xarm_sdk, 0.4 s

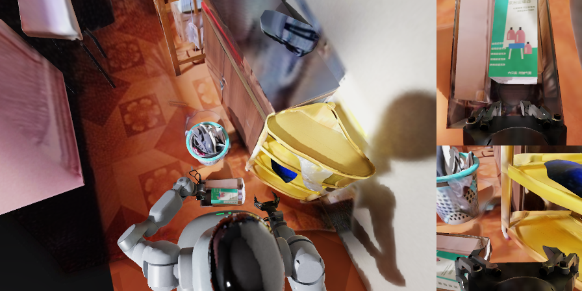R 289 -217 233, 78 12 -61, 16 -99 1, 97. L 326 116 54, 0 -31 -95, -100 0 0, 32. Camera 78 45 1559, 36 -2 -93, -5 -100 0
right.set_servo_cartesian([288.7, -217.4, 233.4, 179.3, -52.4, 9.7])
right.set_gripper_position(850)
left.set_servo_cartesian([326.3, 116.2, 54.1, 179.7, -18.0, -90.0])
left.set_gripper_position(284)

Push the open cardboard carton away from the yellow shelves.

left.set_servo_cartesian([327.6, 158.1, 52.2, 179.9, -18.0, -89.9])
left.set_gripper_position(277)
